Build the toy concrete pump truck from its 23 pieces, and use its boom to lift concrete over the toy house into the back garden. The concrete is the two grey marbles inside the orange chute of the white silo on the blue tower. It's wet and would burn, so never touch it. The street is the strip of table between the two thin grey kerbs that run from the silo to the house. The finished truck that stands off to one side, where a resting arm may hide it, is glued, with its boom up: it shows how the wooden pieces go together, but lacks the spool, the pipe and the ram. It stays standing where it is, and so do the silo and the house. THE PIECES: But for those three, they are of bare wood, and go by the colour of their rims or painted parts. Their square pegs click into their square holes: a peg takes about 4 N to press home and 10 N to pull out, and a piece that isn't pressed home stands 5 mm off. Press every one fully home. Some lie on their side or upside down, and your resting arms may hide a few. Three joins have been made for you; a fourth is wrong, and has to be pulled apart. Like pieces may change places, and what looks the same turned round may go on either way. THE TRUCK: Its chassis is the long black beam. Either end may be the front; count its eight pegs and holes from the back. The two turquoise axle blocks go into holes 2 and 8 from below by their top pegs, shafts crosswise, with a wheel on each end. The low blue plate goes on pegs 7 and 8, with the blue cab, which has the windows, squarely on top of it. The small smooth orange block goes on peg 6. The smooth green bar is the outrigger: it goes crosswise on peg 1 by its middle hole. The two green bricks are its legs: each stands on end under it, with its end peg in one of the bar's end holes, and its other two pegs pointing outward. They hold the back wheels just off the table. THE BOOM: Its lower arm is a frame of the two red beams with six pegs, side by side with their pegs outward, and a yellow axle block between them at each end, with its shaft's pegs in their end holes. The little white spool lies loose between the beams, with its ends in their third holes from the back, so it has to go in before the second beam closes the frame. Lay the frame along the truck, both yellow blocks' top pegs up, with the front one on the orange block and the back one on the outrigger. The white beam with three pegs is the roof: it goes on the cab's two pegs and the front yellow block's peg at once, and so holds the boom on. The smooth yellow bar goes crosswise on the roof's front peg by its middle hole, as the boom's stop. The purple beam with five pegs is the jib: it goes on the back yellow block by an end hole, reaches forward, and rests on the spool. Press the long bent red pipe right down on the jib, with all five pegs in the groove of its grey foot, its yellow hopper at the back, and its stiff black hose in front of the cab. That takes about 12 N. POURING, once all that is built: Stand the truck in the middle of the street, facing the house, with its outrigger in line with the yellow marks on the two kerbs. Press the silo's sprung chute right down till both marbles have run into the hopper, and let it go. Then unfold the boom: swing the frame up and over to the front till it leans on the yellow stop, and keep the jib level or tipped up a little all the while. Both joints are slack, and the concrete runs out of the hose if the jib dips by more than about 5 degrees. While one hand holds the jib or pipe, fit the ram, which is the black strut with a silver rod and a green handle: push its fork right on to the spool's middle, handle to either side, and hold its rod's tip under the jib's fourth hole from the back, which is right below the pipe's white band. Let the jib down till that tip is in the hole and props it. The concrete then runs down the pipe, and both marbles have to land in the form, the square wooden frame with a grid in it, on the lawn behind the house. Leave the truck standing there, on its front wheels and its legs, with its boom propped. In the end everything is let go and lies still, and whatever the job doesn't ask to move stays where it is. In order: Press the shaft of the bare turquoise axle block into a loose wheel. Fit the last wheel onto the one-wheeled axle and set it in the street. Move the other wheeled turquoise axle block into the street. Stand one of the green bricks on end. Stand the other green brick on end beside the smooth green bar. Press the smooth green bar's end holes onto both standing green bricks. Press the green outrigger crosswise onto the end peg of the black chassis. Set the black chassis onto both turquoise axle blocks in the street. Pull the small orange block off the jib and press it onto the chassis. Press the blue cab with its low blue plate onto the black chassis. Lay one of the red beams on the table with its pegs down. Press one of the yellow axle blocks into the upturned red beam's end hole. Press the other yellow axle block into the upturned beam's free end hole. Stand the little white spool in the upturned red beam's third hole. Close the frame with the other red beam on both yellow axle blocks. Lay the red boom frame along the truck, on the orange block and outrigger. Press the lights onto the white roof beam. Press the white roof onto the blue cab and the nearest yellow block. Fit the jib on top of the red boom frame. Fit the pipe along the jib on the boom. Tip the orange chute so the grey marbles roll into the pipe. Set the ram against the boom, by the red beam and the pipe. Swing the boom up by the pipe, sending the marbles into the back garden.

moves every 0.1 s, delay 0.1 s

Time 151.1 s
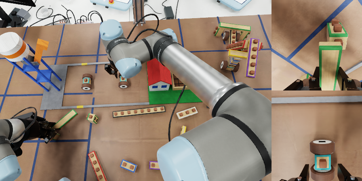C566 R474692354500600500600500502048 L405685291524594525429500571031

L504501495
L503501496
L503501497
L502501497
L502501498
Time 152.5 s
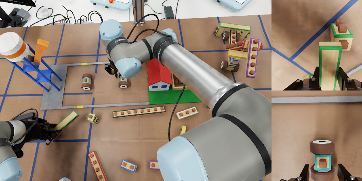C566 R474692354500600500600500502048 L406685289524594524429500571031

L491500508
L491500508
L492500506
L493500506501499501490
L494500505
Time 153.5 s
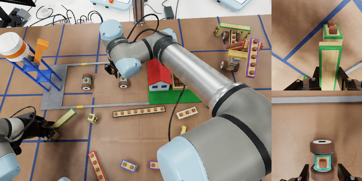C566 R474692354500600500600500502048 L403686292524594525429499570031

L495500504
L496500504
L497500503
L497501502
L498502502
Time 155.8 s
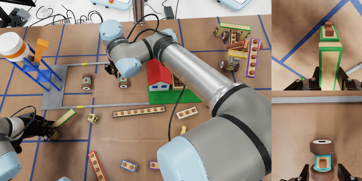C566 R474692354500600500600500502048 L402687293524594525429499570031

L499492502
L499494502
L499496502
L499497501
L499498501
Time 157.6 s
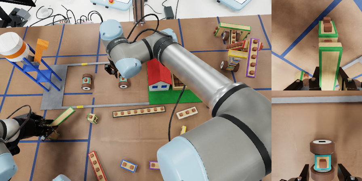C566 R474692354500600500600500502048 L402685294530591530429499571031

L501503499
L501504499
L501504499
L501505499
L500505500
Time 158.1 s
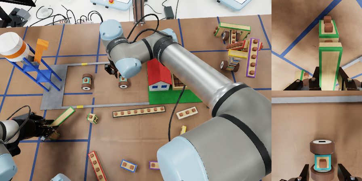C566 R474692354500600500600500502048 L402686294531590531429500571031

L500505500
L500504500
L500504499
L501504499
L501503499
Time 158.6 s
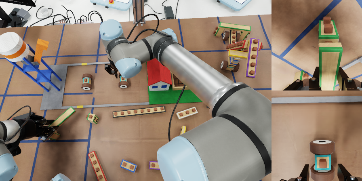C566 R474692354500600500600500502048 L402687294531590531429500571031

L501503499
L500502499
L500502499
L500502499
L500502499
L500502499
hold
L501499499
L501497499
L500495499
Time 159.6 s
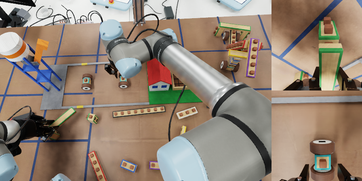C566 R474692354500600500600500502048 L402687294531590531429500571031

L500492499
L499492500
L499493500
L499496500
L499497500
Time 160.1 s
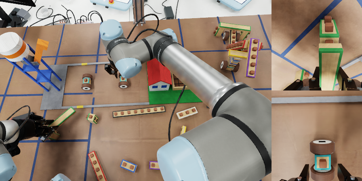C566 R474692354500600500600500502048 L402685294532590531429500571031

hold
hold
hold
hold
hold
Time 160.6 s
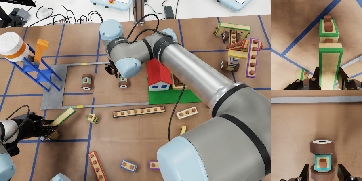C566 R474692354500600500600500502048 L402685294531590531429500571031

L499501499
L498502498
L498502498
L499503498
L500504498500499500490
L500504498
L501504498
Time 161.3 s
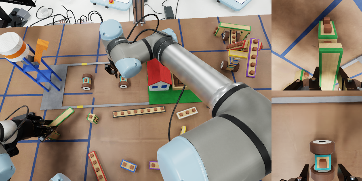C566 R474692354500600500600500502048 L401685294531590532429500571031

L501504499
L501505499
L501505499
L501505499
L501505499
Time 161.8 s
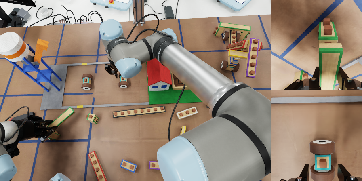C566 R474692354500600500600500502048 L401686293531590532429500570031

L501505499
L501505499
L501504499
L501504499
L501503500
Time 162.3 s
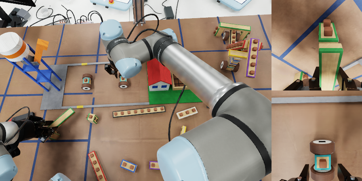C566 R474692354500600500600500502048 L401687293531590532429500570031

L501503500
L501503499
L501502499
L501502499
L501501499
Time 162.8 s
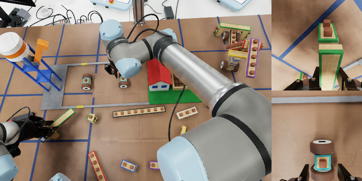C566 R474692354500600500600500502048 L401688294531590532429499570031

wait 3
L501499499
L501496499
L502494499
L501491500
L501491502
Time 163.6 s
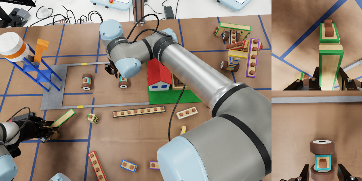C566 R474692354500600500600500502048 L401687293531590532429500570031

L501492502
L500494502
L500496501
L500497501
hold
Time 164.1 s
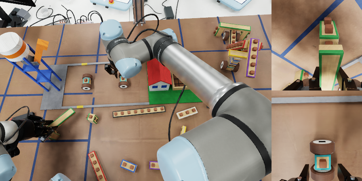C566 R474692354500600500600500502048 L402685293531590532429500570031

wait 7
L500501500503500497490
L500501501506501495490
L501502501508501493490
L501503501509501492490
L501502501508500493490
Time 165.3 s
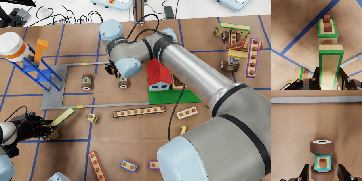C566 R474692354500600500600500502048 L402685294534587535429500570031

L501503500506500495490
L501503500503500497490
L501503500
L501504500
L500504500
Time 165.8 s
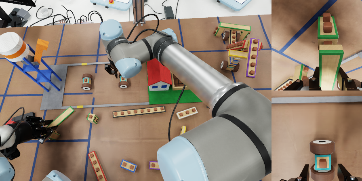C566 R474692354500600500600500502048 L402685294538584539429499571031

L500504500
L500504499
L501505499
L501504499
L501504500
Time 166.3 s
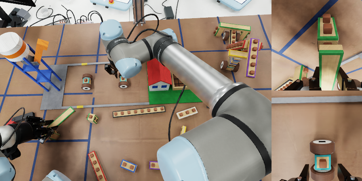C566 R474692354500600500600500502048 L402686294538584539429499571031

L500504500
L500503499
L501503499
L501502499
L501502499
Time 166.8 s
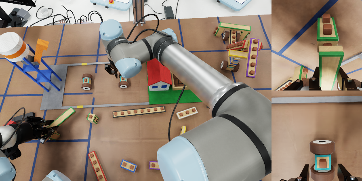C566 R474692354500600500600500502048 L402687294538583539429499571031

L501502499
L501502499
L501502499
L501502499
L501500499
L501498499
L501495499
L501492499
L501492499
L501493499
L501496500
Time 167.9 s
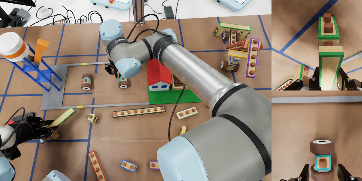C566 R474692354500600500600500502048 L402686294539583539429500571031

L500497500
hold
hold
hold
hold
